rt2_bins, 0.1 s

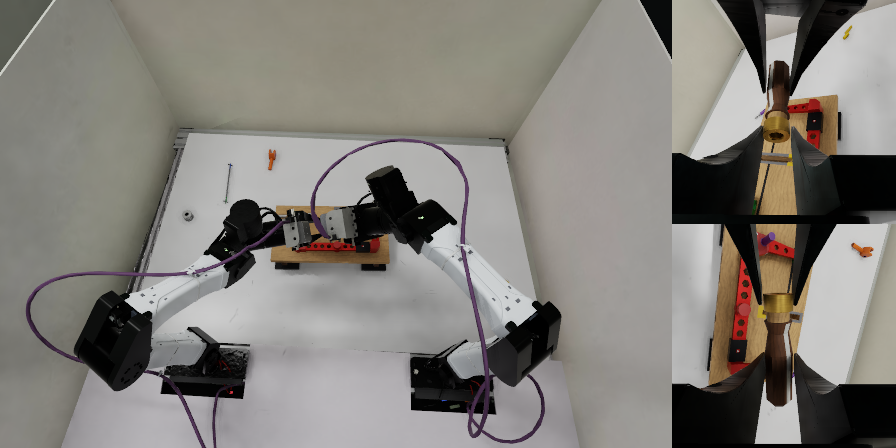R 295 -42 238, 26 66 -71, 84 20 50, 26. L 282 16 237, 26 -96 -7, -88 -21 -42, 25. Camera -108 -23 984, 47 2 -88, 5 -100 0

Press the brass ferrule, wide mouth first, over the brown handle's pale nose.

0 129 127 128 127 127 127 213 129 126 128 128 128 128 217
